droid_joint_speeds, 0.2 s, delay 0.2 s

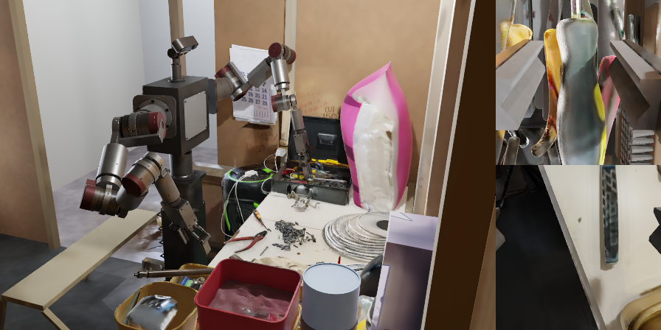R joints 100 -34 -35 -78 63 133 -82, 312 -589 143, 14 39 -91, 94 -34 0, 81. L joints -45 75 73 -112 -115 23 -75, 461 271 91, 24 -3 -97, -1 -100 3, 40. Camera 902 -1736 881, -32 88 -34, 94 35 0

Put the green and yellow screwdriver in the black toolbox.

[0.00, 0.00, 0.00, 0.00, 0.00, 0.00, 0.00, 0.00, -0.23, -0.03, -0.53, 0.22, -0.42, 0.68, 0.16, 0.00]
